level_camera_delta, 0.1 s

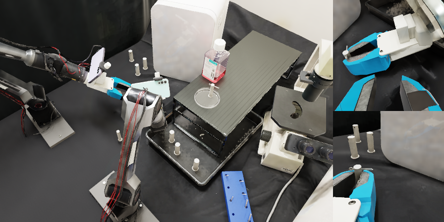R -74 867 830, -11 30 95, 99 1 11, 11. L -151 812 732, 82 57 6, 3 5 -100, 32. Camera 904, 0 79 62, 100 0 0

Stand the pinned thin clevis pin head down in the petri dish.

R500495500500501500489 L492494452502518495501
